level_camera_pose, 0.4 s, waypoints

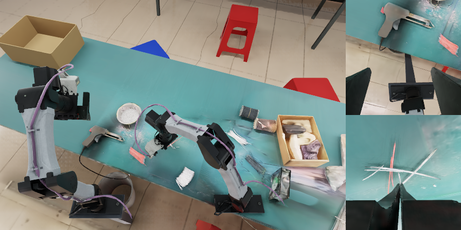R -14 951 439, -3 100 2, -73 -3 69, 0. L -374 673 409, 1 89 46, 100 0 -2, 87. Camera 978, 0 85 53, 100 0 0
R497738360497600502427497569000 L407668352501589546600500498087

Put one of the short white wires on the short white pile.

R497733359495600505427493568000
